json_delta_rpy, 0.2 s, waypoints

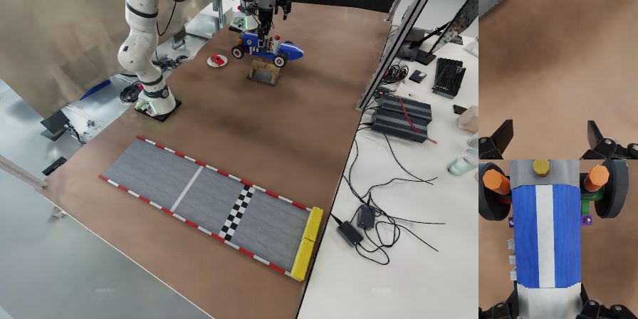R 358 11 225, 0 -1 -100, -7 100 -1, 65. L 323 335 222, 0 0 -100, -87 49 0, 87. Camera 846 -1128 869, -28 48 -83, 87 49 -2

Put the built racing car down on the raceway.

{"right": {"position": {"x": 0.4, "y": -1.0, "z": -4.9}, "rotation": {"roll": -0.1, "pitch": 0.2, "yaw": -0.1}, "grip": 0.29}, "left": {"position": {"x": 0.1, "y": -0.1, "z": 0.2}, "grip": 1.00}}
